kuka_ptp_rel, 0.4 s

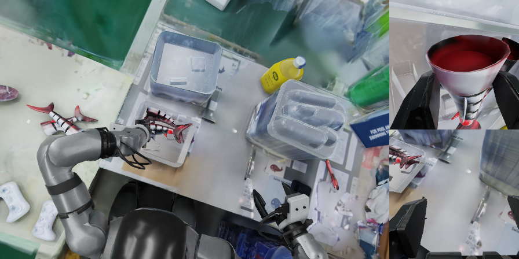R joints 37 -61 -97 -34 70 82 52, 167 -280 212, 74 33 -59, 37 -93 -5, 80. L joints -121 50 -120 -22 100 -44 0, 291 81 33, 35 -12 -93, 93 8 35, 48. Camera 151 30 843, 21 -13 -97, 16 -97 16

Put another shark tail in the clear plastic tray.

L: PTP_REL {A1 -1.01, A2 -1.60, A3 -2.47, A4 0.24, A5 -1.32, A6 1.83, A7 -1.06}
L: GRIP(58.0)
